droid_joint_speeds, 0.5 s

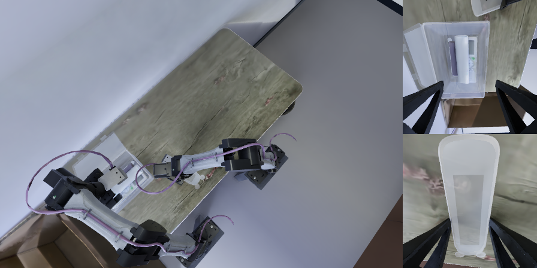R joints 49 122 81 -46 2 35, 263 68 14, 6 1 -100, 25 -97 0, 61. L joints 13 120 121 -93 8 105, 383 293 198, -1 -14 -99, -100 3 0, 89. Camera 137 68 990, 18 -19 -96, -72 -69 0

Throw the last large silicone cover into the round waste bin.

[0.00, -0.14, 0.26, -0.41, 0.00, 0.00, 0.36, 0.00, 0.00, 0.00, 0.00, 0.00, 0.00, 0.00]
